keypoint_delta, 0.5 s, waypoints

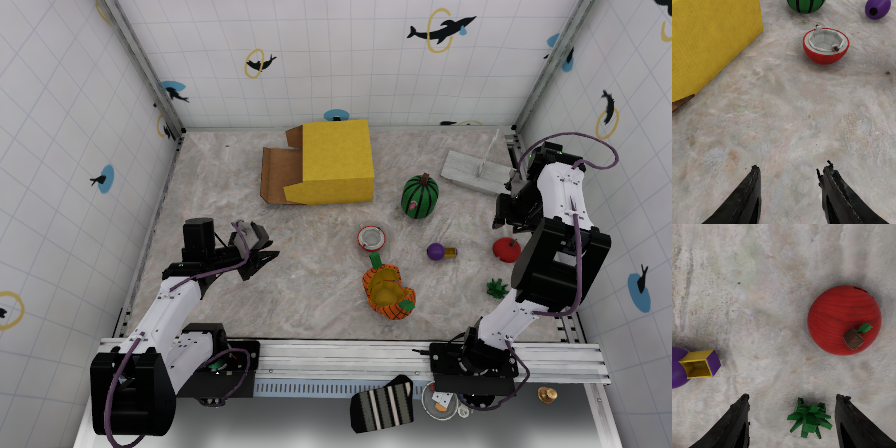R 397 817 457, -6 100 3, 97 7 -22, 46. L -186 815 402, 74 50 45, 52 -1 -85, 32. Camera 946, -3 87 50, 100 3 0

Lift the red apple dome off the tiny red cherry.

R526509502519503504501497481 L500500500500500500500500500
